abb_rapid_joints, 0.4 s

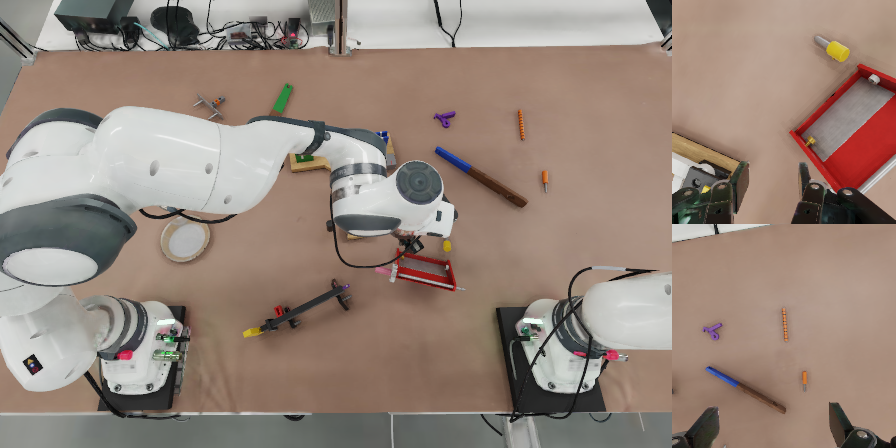R joints -2 0 0 -87 -2 90 8, 568 -549 511, 5 -6 -100, -14 -99 5, 85. L joints -53 31 -25 -101 24 134 -30, 212 -125 151, 11 -7 -99, -84 -54 -6, 42. Camera -53 19 934, 35 1 -94, 0 -100 -1
T_ROB_R: MoveAbsJ [-2.3,-0.4,0.1,-86.5,-2.1,90.0,7.7], vmax, fine, tool0;
T_ROB_R: g_MoveTo 85.2;
T_ROB_L: MoveAbsJ [-52.7,30.5,-24.6,-101.0,23.8,134.2,-29.8], vmax, fine, tool0;
T_ROB_L: g_MoveTo 42.2;

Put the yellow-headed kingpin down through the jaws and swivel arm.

T_ROB_L: MoveAbsJ [-58.9,30.1,-18.0,-104.3,25.8,147.3,-52.6], vmax, fine, tool0;
T_ROB_L: g_MoveTo 42.7;
